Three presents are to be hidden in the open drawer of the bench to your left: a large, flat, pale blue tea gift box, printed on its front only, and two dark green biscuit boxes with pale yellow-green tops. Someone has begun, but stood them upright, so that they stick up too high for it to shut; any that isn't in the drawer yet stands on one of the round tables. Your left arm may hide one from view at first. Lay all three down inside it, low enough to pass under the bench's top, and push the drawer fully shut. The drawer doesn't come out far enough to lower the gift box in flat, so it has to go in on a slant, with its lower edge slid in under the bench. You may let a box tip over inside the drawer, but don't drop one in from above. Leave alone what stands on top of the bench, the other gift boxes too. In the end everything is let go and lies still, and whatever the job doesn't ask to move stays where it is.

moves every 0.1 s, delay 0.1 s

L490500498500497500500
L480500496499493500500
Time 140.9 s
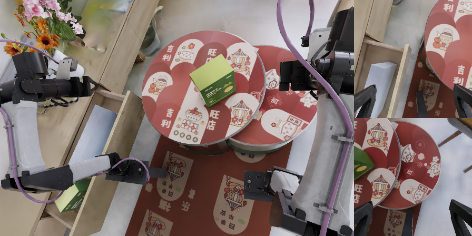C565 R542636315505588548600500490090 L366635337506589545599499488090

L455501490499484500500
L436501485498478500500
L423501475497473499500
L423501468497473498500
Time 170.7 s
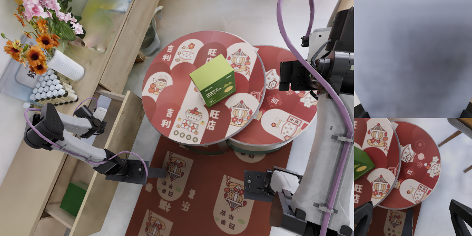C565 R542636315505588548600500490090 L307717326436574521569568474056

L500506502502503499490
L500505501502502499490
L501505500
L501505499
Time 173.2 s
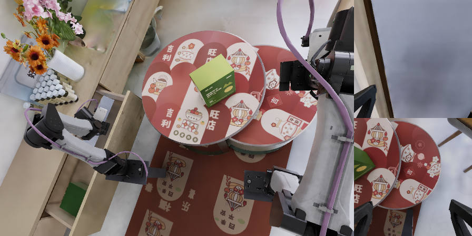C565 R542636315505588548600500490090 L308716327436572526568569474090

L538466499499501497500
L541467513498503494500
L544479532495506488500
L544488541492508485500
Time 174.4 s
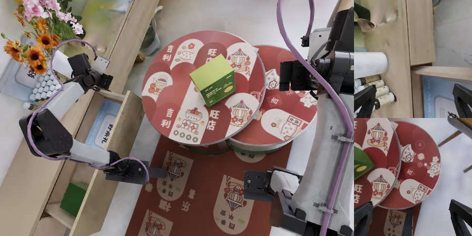C565 R542636315505588548600500490090 L346673378466574558572560466090

L578489509485514483500
L577490507484514484500
L577489499483514484500
L579488492482514485500
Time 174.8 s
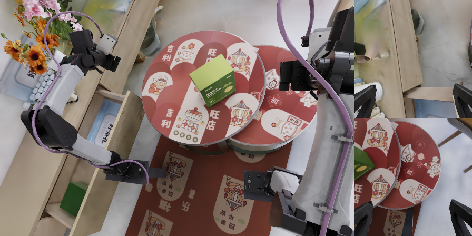C565 R542636315505588548600500490090 L370657390487576563573550454090

L580488476480514485500
L579489466479514486500
L577491457478514487500
L575491453478514488500
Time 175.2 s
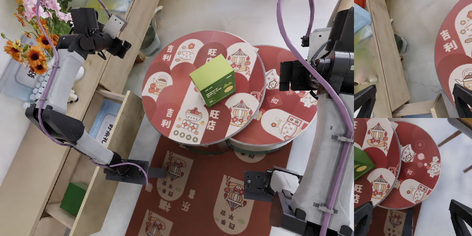C565 R542636315505588548600500490090 L396642390509578562571538441090

L575496451477514489500
L574500449476514490500
L572513445473514492500
L570525442471513494500
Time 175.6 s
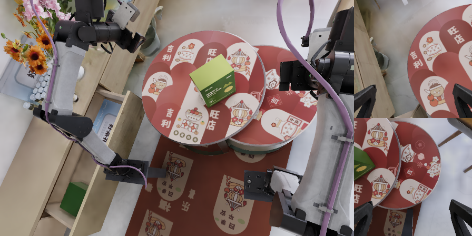C565 R542636315505588548600500490090 L422629381530579554565525428090

L565538439470513497500
L562544438470512499500
L560546439470512499500
L559542442472512499500
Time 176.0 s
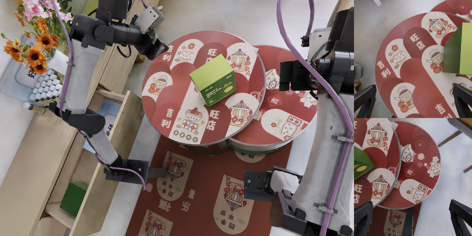C565 R542636315505588548600500490090 L445633366542584534554507416090

L556543450475510499500
L553544456478508500500
L546547469482505502500
L542547480486503503500
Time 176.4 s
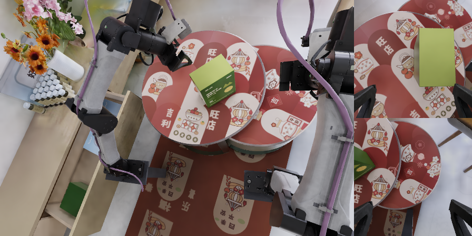C565 R542636315505588548600500490090 L464641354549586515544491411090

L534543489490501503500
L527539492491500503500
L518531493492500503500
L512527493493500503500
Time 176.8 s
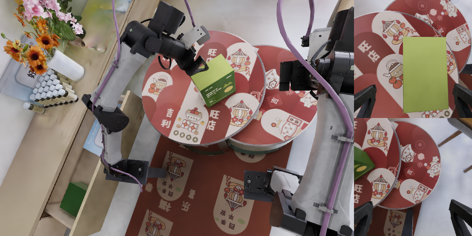C565 R542636315505588548600500490090 L475649352550586511543486411090

L506523492493501504500
L503522490493501505500
L501523489493502505500
L500524488493502506500
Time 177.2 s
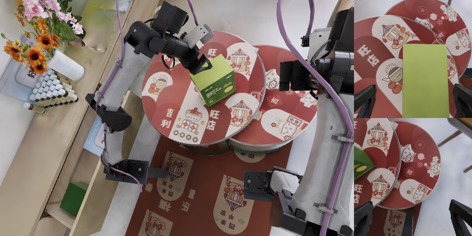C565 R542636315505588548600500490090 L477650353552585512544486411090

L500524488492502506500
L499521488493502506500
L499520489493502505500
L498516491494501504500
